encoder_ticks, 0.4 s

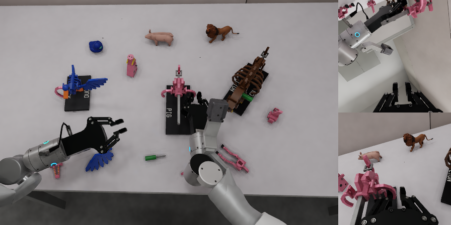R joints 18 12 -48 -84 41 -3 -42, 560 -84 62, 98 2 -20, -3 -97 -25, 15. L joints -43 71 80 -94 124 45 28, 421 106 185, 32 -94 11, 89 34 29, 15. Camera 156 -5 848, 41 0 -91, -3 -100 -1
2253,2179,1503,1089,2510,2015,1572,15,1564,2851,2954,983,3459,2562,2368,15

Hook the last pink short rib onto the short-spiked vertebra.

2236,2190,1499,1059,2504,2017,1558,14,1564,2851,2954,983,3459,2562,2368,14
